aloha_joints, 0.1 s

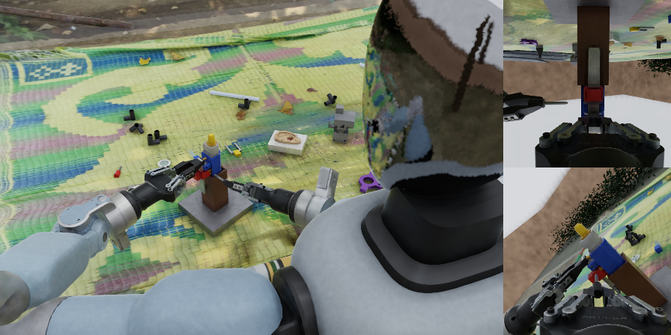R joints -8 48 -58 119 95 28 33, 496 74 162, 79 59 -19, 31 -64 -71, 13. L joints -7 -28 65 -82 99 30 -41, 565 128 181, 44 -90 1, 90 44 1, 16. Camera -243 272 883, 71 -24 -66, -32 -95 0
[-0.130, -0.496, 1.142, -1.429, 1.731, 0.523, -0.710, 0.15, -0.141, 0.831, -1.019, 2.082, 1.660, 0.497, 0.579, 0.12]

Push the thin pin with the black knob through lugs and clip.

[-0.130, -0.496, 1.142, -1.429, 1.731, 0.523, -0.710, 0.00, -0.181, 0.852, -0.962, 2.067, 1.647, 0.462, 0.582, 0.00]
